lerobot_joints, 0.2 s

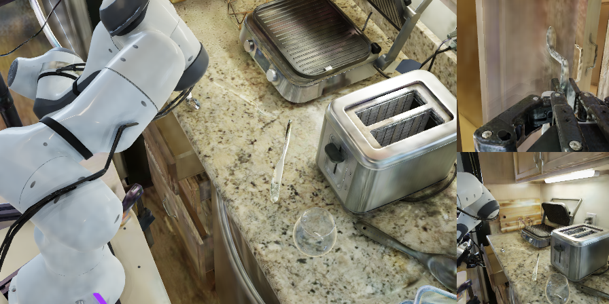R joints 27 72 52 -117 -114 92 57, 221 476 -126, 69 -10 -72, -72 -3 -69, 11. Camera 47 -547 1052, 25 55 -80, 91 -42 0
{"j1.pos": 27.4, "j2.pos": 72.2, "j3.pos": 52.2, "j4.pos": -116.7, "j5.pos": -113.9, "j6.pos": 91.6, "j7.pos": 57.1, "grip.pos": 13}

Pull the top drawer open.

{"j1.pos": 30.6, "j2.pos": 75.4, "j3.pos": 56.5, "j4.pos": -113.8, "j5.pos": -104.1, "j6.pos": 87.8, "j7.pos": 55.8, "grip.pos": 0}
